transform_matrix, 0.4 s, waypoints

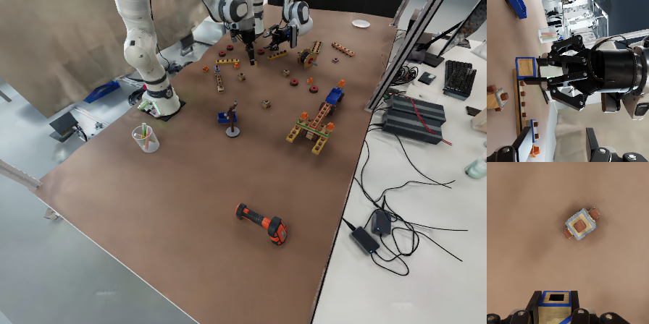R 287 -67 122, 18 -1 -98, -58 81 -12, 32. L 296 82 172, -46 -89 -3, -17 5 98, 55. Camera 821 -1087 765, -29 48 -83, 87 49 -2
right matrix: -0.795 -0.578 0.184 0.287 -0.590 0.807 -0.013 -0.067 -0.141 -0.119 -0.983 0.122; gripper: 0.032
left matrix: 0.872 -0.166 -0.461 0.296 -0.459 0.053 -0.887 0.082 0.172 0.985 -0.030 0.172; gripper: 0.055

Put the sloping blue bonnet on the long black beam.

right matrix: -0.656 -0.720 0.227 0.231 -0.736 0.676 0.017 -0.039 -0.166 -0.156 -0.974 0.127; gripper: 0.000
left matrix: 0.770 -0.234 -0.594 0.271 -0.613 -0.012 -0.790 0.051 0.178 0.972 -0.153 0.137; gripper: 0.054
